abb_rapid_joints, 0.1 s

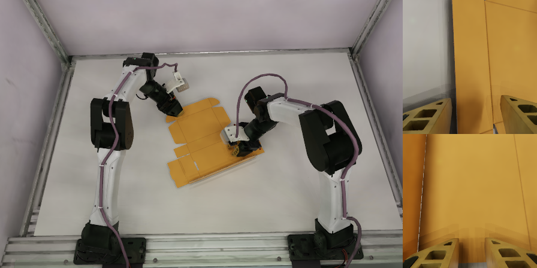R joints 23 121 77 -44 -39 -90, 310 -64 15, -22 59 -78, 93 36 2, 20. L joints -9 150 132 -72 39 53, 473 118 21, -12 -62 -78, -86 -33 39, 40. Camera -141 21 943, 49 2 -87, -1 -100 -3
T_ROB_R: MoveAbsJ [22.5,120.6,76.5,-44.0,-39.1,-89.6], vmax, fine, tool0;
T_ROB_R: g_MoveTo 20.2;
T_ROB_L: MoveAbsJ [-9.2,150.2,131.7,-71.8,38.8,52.5], vmax, fine, tool0;
T_ROB_L: g_MoveTo 40.1;

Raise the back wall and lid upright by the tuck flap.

T_ROB_R: MoveAbsJ [22.8,121.6,76.3,-43.7,-37.9,-89.3], vmax, fine, tool0;
T_ROB_R: g_MoveTo 19.2;
T_ROB_L: MoveAbsJ [-9.4,148.5,130.1,-73.1,38.1,51.7], vmax, fine, tool0;
T_ROB_L: g_MoveTo 39.9;
